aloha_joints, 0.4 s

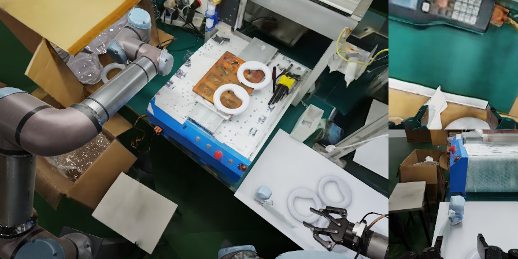R joints 21 -84 121 -83 -59 29, 351 -461 133, 26 74 -62, 94 -34 -1, 49. L joints 78 -45 62 -106 -77 -96, 795 335 105, 4 22 -97, -100 10 -1, 81. Camera 186 -100 994, 39 11 -91, 28 -96 0
[1.361, -0.789, 1.084, -1.852, -1.350, -1.674, 0.92, 0.366, -1.463, 2.106, -1.440, -1.024, 0.502, 0.56]

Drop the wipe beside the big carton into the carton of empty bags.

[1.357, -0.742, 1.064, -1.907, -1.262, -1.544, 1.00, 0.366, -1.463, 2.106, -1.440, -1.024, 0.502, 0.56]
